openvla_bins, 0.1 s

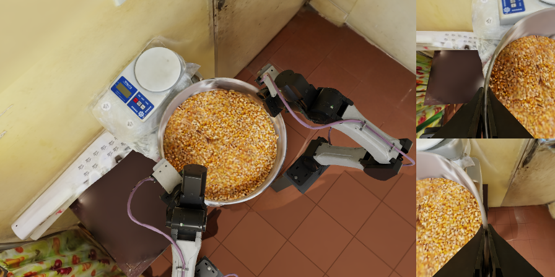R 159 -134 1037, -52 -24 82, 70 -67 25, 3. L -101 114 978, -37 -29 88, 72 -69 7, 5. Camera 1303, -2 -24 -97

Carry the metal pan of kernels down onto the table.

128 128 128 128 128 128 0 128 128 128 128 128 128 0
